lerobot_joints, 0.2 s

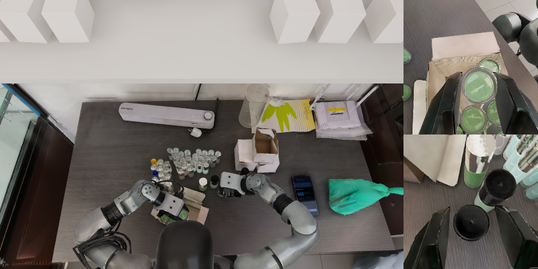R joints -77 -74 82 -2 54 6 42, 279 -99 86, 11 67 -74, 99 -16 1, 41. L joints -63 70 -54 -23 -41 17 -69, 174 36 129, -36 -68 -64, -88 47 1, 29. Camera 53 -16 1038, 42 -1 -91, 0 -100 1
{"right_j1.pos": -77.1, "right_j2.pos": -73.6, "right_j3.pos": 82.4, "right_j4.pos": -2.3, "right_j5.pos": 53.6, "right_j6.pos": 5.9, "right_j7.pos": 42.4, "right_grip.pos": 50, "left_j1.pos": -62.9, "left_j2.pos": 70.0, "left_j3.pos": -53.6, "left_j4.pos": -23.0, "left_j5.pos": -40.5, "left_j6.pos": 17.0, "left_j7.pos": -68.5, "left_grip.pos": 35}

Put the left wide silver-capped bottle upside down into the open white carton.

{"right_j1.pos": -75.9, "right_j2.pos": -72.9, "right_j3.pos": 83.0, "right_j4.pos": -1.6, "right_j5.pos": 52.8, "right_j6.pos": 5.2, "right_j7.pos": 41.5, "right_grip.pos": 51, "left_j1.pos": -59.4, "left_j2.pos": 70.2, "left_j3.pos": -54.9, "left_j4.pos": -22.8, "left_j5.pos": -38.0, "left_j6.pos": 13.5, "left_j7.pos": -67.5, "left_grip.pos": 0}
